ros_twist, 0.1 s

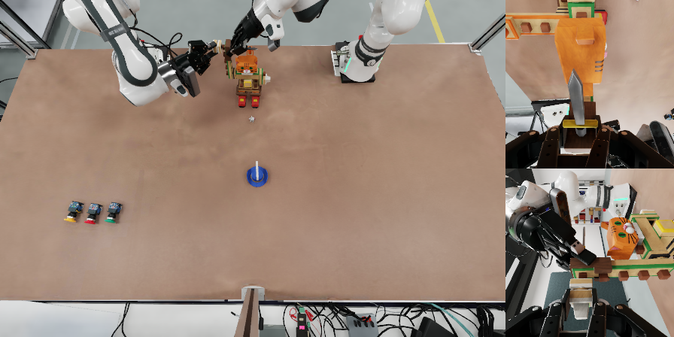R 131 -132 288, -65 76 -4, 2 -4 -100, 31. L 123 -72 276, 0 -67 -74, 100 -3 3, 39. Camera 826 28 928, -33 -2 -94, 0 100 -2

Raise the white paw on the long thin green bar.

right_twist: {linear: {x: -0.001, y: 0.004, z: -0.002}, angular: {x: 0.00, y: 0.00, z: 0.00}}
right_gripper: {position: 0.000}
left_twist: {linear: {x: 0.000, y: 0.000, z: 0.000}, angular: {x: 0.00, y: 0.00, z: 0.00}}
left_gripper: {position: 0.000}
